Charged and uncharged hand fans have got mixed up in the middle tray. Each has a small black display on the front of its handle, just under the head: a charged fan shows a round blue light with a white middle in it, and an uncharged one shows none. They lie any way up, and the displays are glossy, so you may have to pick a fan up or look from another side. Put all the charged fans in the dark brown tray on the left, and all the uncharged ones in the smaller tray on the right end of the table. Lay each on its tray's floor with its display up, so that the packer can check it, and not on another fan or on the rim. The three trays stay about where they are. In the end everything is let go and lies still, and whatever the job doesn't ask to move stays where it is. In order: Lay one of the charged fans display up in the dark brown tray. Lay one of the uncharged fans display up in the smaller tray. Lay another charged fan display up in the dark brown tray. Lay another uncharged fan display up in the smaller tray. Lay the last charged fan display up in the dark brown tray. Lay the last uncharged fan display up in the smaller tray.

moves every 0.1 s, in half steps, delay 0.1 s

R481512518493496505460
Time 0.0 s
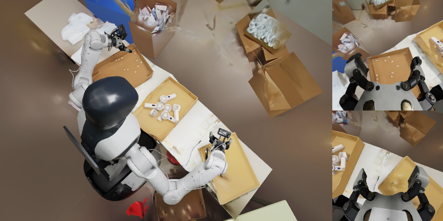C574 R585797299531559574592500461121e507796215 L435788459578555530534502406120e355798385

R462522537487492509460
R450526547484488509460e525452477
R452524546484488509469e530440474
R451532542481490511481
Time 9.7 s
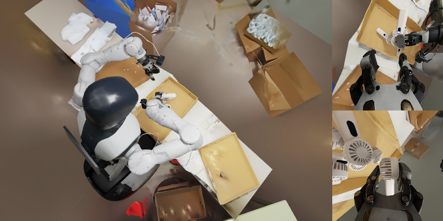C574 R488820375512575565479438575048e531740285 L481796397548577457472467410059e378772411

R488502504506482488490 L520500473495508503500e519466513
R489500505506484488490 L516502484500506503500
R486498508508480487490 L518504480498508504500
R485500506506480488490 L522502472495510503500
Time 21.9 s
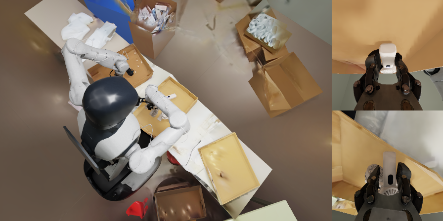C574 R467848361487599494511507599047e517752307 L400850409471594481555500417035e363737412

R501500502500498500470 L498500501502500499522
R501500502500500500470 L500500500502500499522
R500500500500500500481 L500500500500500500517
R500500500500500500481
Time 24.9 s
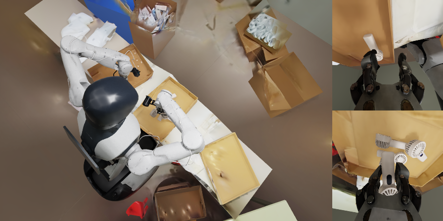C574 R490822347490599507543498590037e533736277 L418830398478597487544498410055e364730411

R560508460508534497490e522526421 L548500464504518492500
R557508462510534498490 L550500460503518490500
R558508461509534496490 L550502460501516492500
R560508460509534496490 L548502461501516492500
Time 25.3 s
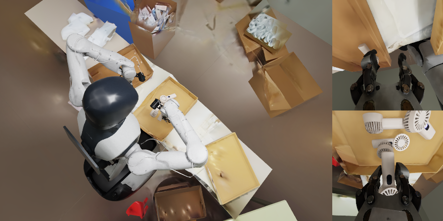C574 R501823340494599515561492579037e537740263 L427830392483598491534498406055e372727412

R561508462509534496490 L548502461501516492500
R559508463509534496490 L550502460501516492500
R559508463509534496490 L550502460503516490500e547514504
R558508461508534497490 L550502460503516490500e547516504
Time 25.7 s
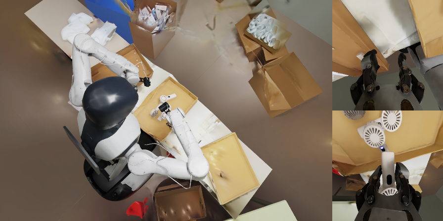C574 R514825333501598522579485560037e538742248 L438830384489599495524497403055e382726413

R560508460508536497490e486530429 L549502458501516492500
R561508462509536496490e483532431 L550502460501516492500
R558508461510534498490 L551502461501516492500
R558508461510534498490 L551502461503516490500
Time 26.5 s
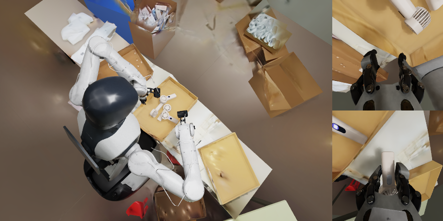C574 R539827316520593530597476508037e530751221 L460830368503600501500501400055e404729410

R563510461509536496490 L550502460501514492500
R562510459509534496490 L551502461501514492500
R562510459508534497490 L554502462503516490500
R563510458508536497490 L553502460503516490500
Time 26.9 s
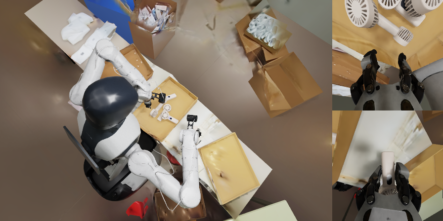C574 R552828308530591530595475482037e526754214 L470831361510599502489503401055e413731407

R562510459508536494490 L552502459501516492500
R559510458509536496490 L553502460500516490500
R559510458508534497490 L554502462502516489500
R560510457508536497490 L551502461503516490500
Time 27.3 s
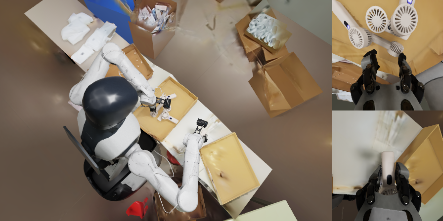C574 R562829302539588528588474460037e522755210 L480831354516599503480506402055e421732403

R560510457508536497490 L552502459501516492500e538520478
R559510458508534497490 L553500460501516492500e535524477
R559510458508534497490 L550502457501514492500
R559510456508536497490 L552502459501514492500
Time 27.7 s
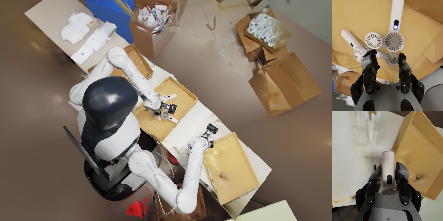C574 R575831293547585523574476437037e521756208 L490831347523597503470510405055e429735398

R559510456508536497490 L552502459501516492500
R535508473504520499490 L530500476501510494500
R531506478503516498490 L525500477501508494500
R535506477506520498490 L532502475501508494500
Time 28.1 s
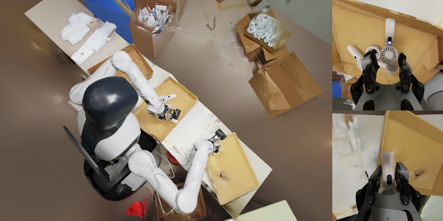C574 R586832286553583516557479420037e521756208 L500831340529596502461514409055e435736393

R538508473503522498490 L532502473501510494500
R521506485502512499490 L518502485500506497500
R515504490502508499490 L515502487500504497500
R518504487502512499490 L517502486500506497500
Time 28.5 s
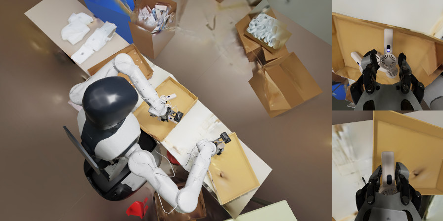C574 R591832282556582512547481414037e522756209 L505831337533594502457516411055e438737389

R520504486502512499490 L514502485500506497500
R515504490502508499490 L512500489e505514497
R515504490500508500490 L512502489499504498500e505514497
R513504491500508500490 L511502488
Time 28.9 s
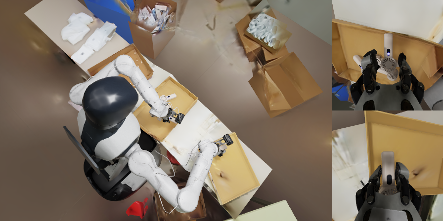C574 R595833280557582510541483410037e522755209 L508831335535594501455518413055e440738388

R514502492500506497490 L510502490500504497500
R513502491502506499490 L510502490
R508502494 L506502491
R506500498 L502502496
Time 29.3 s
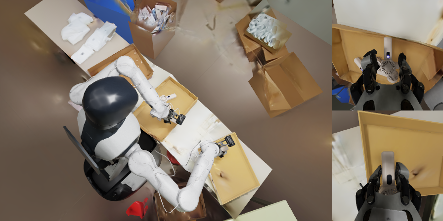C574 R597834278557582508537484408037e523755210 L510831333536593501454519413055e441739387

L499502496
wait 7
R505520494 L500520507501500502500
R514542488499502498490 L499542516503498505500
R511558485 L499556516505498507500
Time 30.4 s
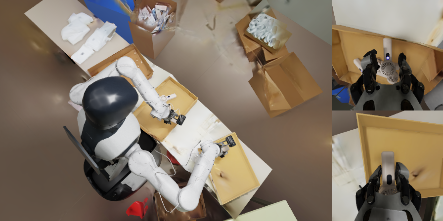C574 R599835278558581508536484408037e523756211 L510834334535594501453518413055e441740386

R506560488496500501490 L501556512503498505500
R501558492 L504552509
R497556495 L504550509
R495544496 L505540507e500536500
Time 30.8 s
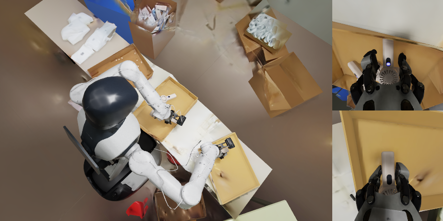C574 R601846276559581507535482408037e526756215 L511844336533594503454519413055e443746384

R495534496 L502530506e498530501
R499518498498498501520 L500514500498498501462
R499508498498498501520 L501504502500500500462
R499504498498500501515 L500502503500500500474
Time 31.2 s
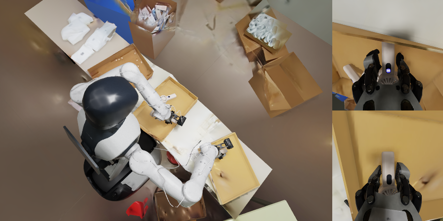C574 R600851276558581506535482408046e527757217 L511849336532595503454519413039e443750384

R496504498 L498502501500500500483
R496502498 L498500501500500500483
R498502497 L498500501500500500483
R498502497 L500502503
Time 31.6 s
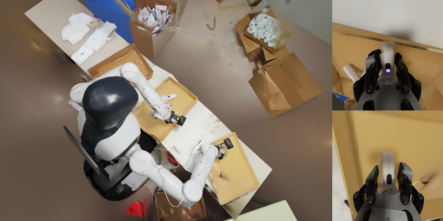C574 R600852276558581506535482408055e527757217 L511849336532595503454519413035e443750384

R497482502 L493476505
R496462505 L487452506
R497434510 L491418509
R497418510 L491402509
R487412519 L482394523
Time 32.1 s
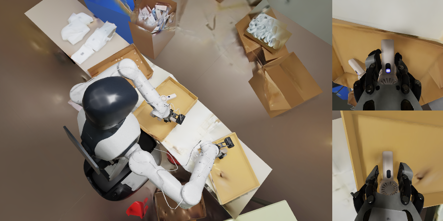C574 R599843277557582505535481408055e526756214 L508838337531595503453518413035e440744388

R477412523 L467394536e446450552
R483446517 L477434526e462476537
R497480507 L496476505
hold
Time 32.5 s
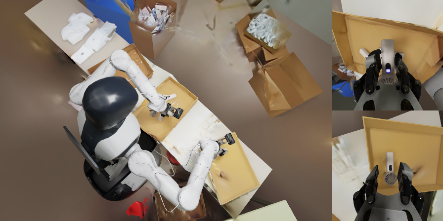C574 R596829280558581506535482408055e523755211 L504823342532595503454518413035e434736394

hold
hold
hold
hold
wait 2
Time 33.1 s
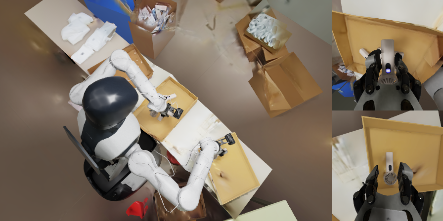C574 R596830280558581506535481408055e523755211 L504823342532595503454519413035e433736395

hold
R474500516502492503491 L482502523498492497490
R450502533503484508491 L466504546498486494490
R438502541503480508494 L458508559499482496490
R438500541502478506500 L456510556497482495490
R437500539503478508500 L457508557497482495490e438518544
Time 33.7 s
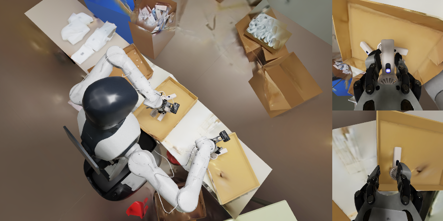C574 R586830286553584513546484412047e522755209 L498823351536593505463519409035e425736401

R438500541503480508500 L455510558498482497490
R440500540503482508500 L456510553495482496490
R438500541503480508500 L456510553497482495490
R437502542503480508500 L454510557497482495490
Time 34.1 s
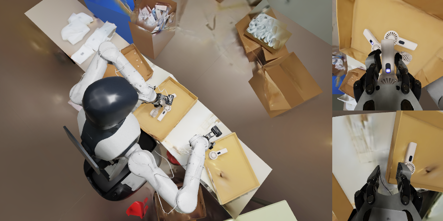C574 R574830294546586522558489420046e521755208 L490823362539592508476518405035e413738409

R434502542503480508500 L455510554497482495490
R432502543502478510500 L456510556497482495490
R433504540502480510500 L455510554497482495490e423522520
R436502541503480508500 L454510557497482495490e421526517
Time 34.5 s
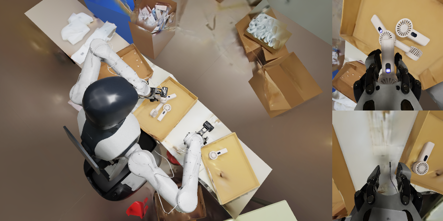C574 R561830302538588529570493429046e522755209 L482824374542590511489517402035e398740413

R434502542503478508500 L455512554495482496490
R434504542501480509500 L458510554495482496490
R433504540501480509500 L455510554497482495490
R433502540502480510500 L455510554497482495490
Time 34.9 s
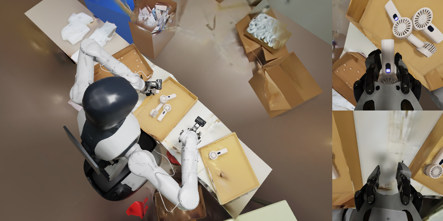C574 R549830310529589536579498439046e524755212 L474826386544588515502515401035e383743415

R433502540502480510500 L455510554495482496490
R434502542503478508500e515512524 L456510556497480495490
R434502542503478508500e516514526 L456510556497480495490
R433504540501486509500 L455510554497482495490e428518482
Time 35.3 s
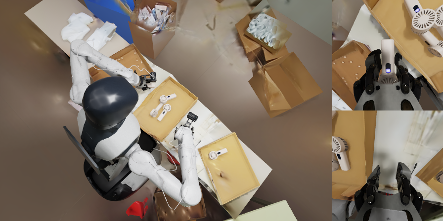C574 R536831318519590541587504451046e528755217 L465826397546587518516512402035e368744414

R433504540500492510500 L455510554497482495490e432518480
R431500541500494510500 L455510554495482496490
R433500540500494510500 L458508554497482495490
R434500542499498508500 L457508557497480495490
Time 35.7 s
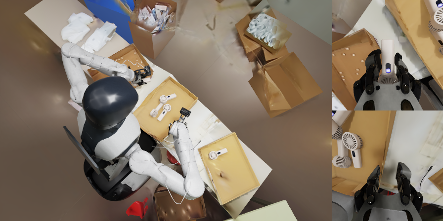C574 R523831326511590541589510456046e532756226 L457828408547585522528509404035e355746410

R436502541497502510500 L456512556497480495490
R431502541495504511500 L454512557497480495490
R433502540495508511500 L453512555495482496490
R437500539497508510500 L456510553495482496490
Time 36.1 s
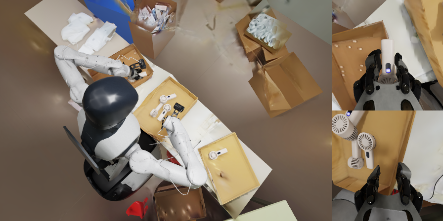C574 R511832333507592538587514452046e537757239 L449828420548584527540506409035e346747405

R447500532496506508500 L463508545498484497490
R460500526496504505500 L471508535499488498490
R488498514 L481508518497494500490
R488500511498502501500 L483508514497494500490
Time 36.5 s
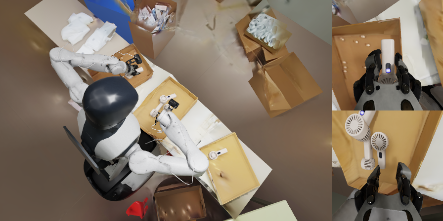C574 R501832339503593536584517448046e539751253 L443829428548583530549503413035e341746402

R481502511498504504500e498468536 L483508517499494498490
R481500511498504501500e498468538 L483508517499494498490
R487498509 L485506513497494500490
R487500509498502501500 L486506512
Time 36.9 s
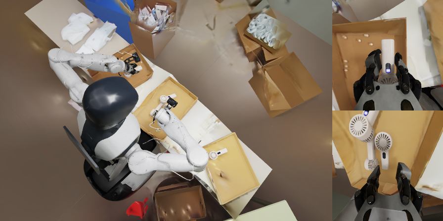C574 R498832341503593536582518446046e539747258 L441829431548582531551502414035e339746400

R487502509 L486506512500496500490
R487500509498502504500 L489506512500494500490
R486500508e496476525 L488506511
R490498507e495470523 L490506507
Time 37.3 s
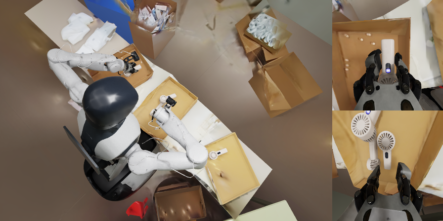C574 R495832343502594534581519444046e538745262 L439830433548582532554502416035e338746400

L492504503
L496504501
L496504501
L496504501
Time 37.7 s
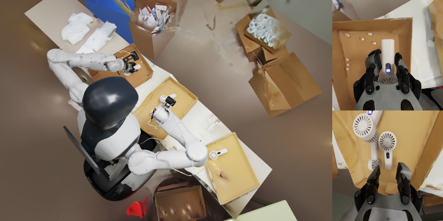C574 R494832343502594534581518444046e538742265 L439830434547582532554502416035e338746399

L497504500
L496504501
L497504500
L497504500
L497504500
L497504500
L497504500
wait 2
